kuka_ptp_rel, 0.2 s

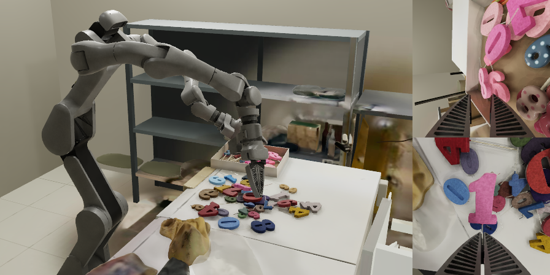R joints 52 -5 -147 -44 4 28 58, 694 -257 102, 27 -41 -87, 43 86 -27, 1. L joints 7 73 85 -135 -15 69 26, 574 307 58, 86 14 -50, -49 -8 -87, 37. Camera 1018 -1670 832, -32 88 -34, 94 34 0

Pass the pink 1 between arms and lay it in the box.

R: PTP_REL {A1 -0.10, A2 0.05, A3 0.00, A4 0.23, A5 -0.01, A6 0.08, A7 -0.01}
R: GRIP(0.0)
L: GRIP(38.1)
